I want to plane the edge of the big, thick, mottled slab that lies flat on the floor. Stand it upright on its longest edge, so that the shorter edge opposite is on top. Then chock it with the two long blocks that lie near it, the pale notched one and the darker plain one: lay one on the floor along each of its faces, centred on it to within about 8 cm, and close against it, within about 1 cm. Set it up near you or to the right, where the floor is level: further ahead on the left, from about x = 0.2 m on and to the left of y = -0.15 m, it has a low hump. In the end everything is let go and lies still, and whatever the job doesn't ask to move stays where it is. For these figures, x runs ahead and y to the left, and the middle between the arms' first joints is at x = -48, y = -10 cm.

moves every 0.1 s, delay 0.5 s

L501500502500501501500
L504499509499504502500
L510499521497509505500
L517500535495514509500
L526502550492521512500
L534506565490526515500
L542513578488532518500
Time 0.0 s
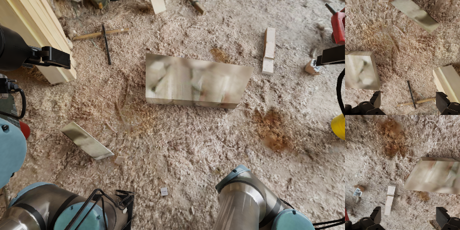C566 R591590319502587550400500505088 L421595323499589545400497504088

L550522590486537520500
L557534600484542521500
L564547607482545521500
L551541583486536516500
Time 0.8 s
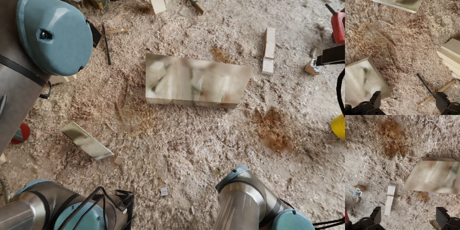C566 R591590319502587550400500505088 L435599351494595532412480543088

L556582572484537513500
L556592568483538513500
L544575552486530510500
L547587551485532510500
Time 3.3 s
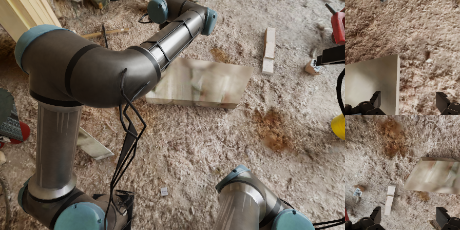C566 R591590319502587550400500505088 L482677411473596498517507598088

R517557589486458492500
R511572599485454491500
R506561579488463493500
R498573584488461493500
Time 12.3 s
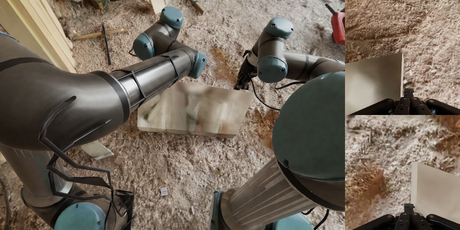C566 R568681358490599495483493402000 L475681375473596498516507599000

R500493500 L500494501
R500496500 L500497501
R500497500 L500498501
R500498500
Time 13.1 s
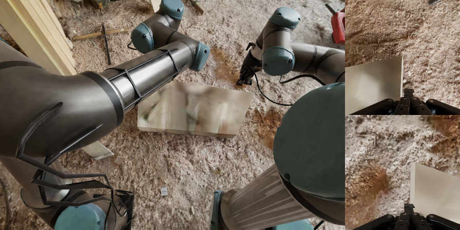C566 R569674358490599495483493402000 L475673375473596498516507599000

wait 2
L498501498
L493502493501499497500
L486503485502497492500
L478505475503494487500
L470506464504491482500
L464507453506490478500
L460507443508489474500
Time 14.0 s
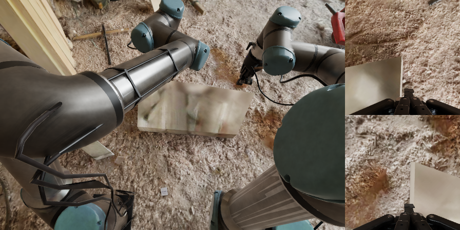C566 R569673358490599495483493402000 L475673375474596498516506599000

L458506434509488472500
L458505426510488470500
L459504421511489470500
L463502419512490471500
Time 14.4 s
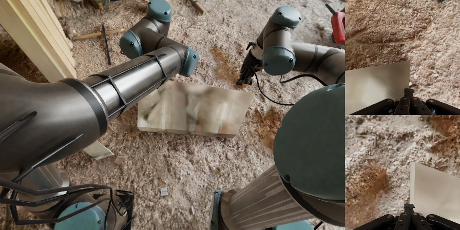C566 R569673358490599495483493402000 L471674370483598499512503599000

L467501421512492474500
L473500427511494477500
L479500437509495481500
L485500452507497486500
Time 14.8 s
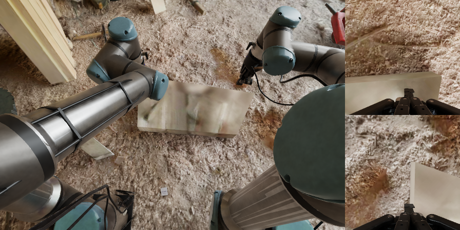C566 R569673358490599495483493402000 L461675355505600506502494600000

L491500468505498491500
L495500481503499495500
L497501490
L499501495
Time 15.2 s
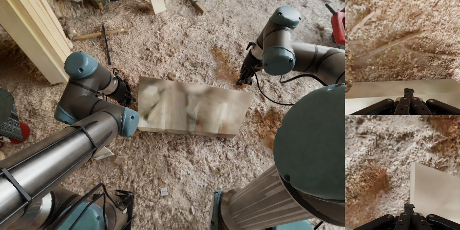C566 R569673358490599495483493402000 L453675337526595517492484598000

L499501498
hold
R502499492499502500500
R507495471499506501500
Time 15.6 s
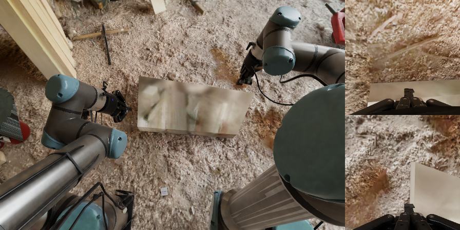C566 R569673358490599495483493402000 L450675328534591522488480597000

R512492442498513502500
R514491411497519504500
R511495385496525505500
R504502371496528506500
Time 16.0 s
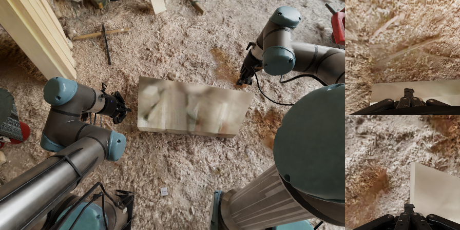C566 R569673358490599495483493402000 L450675327535591523488480597000

R499505397497522505500
R492511401497522505500
R487515414497519504500
R487515430497516504500
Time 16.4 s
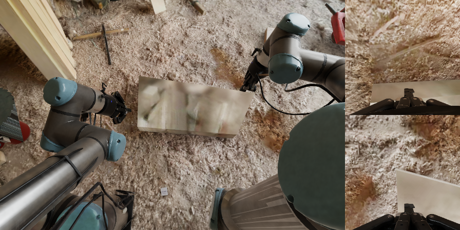C566 R571672346488599494475491404000 L450675327535591523488480597000

R490512451498512503500
R493508470499507502500
R496505484500504501500
R498502493
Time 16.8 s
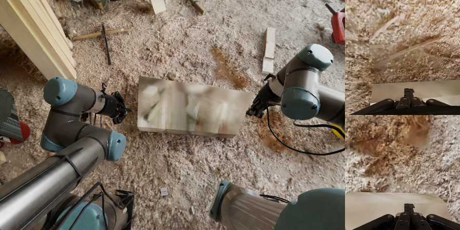C566 R572672319482598494456487411000 L450675327535591523488480597000

R499501497
hold
hold
hold
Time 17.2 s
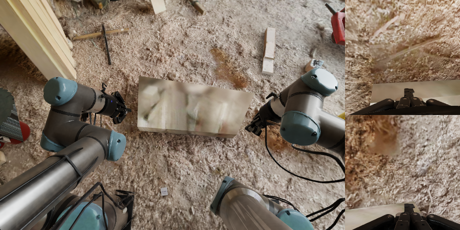C566 R570675306479598494447484416000 L450675327535591523488480597000

hold
hold
R499505502 L502506501
R498511503 L504511502
